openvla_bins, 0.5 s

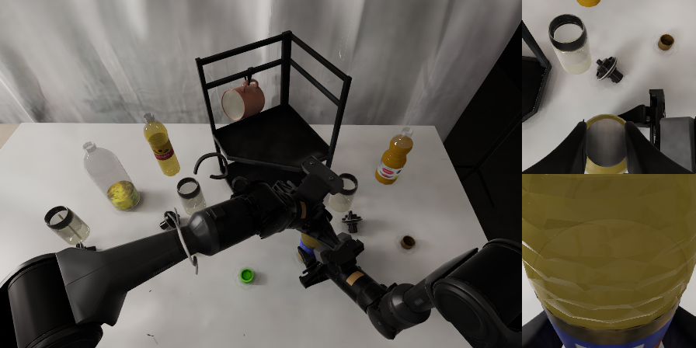R 125 168 700, -46 -35 82, 86 -42 30, 64. L 120 81 594, 54 16 83, 60 62 -51, 29. Camera 717, -3 -62 -79

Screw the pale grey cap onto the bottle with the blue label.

129 128 128 127 90 76 61 127 130 129 130 166 179 66
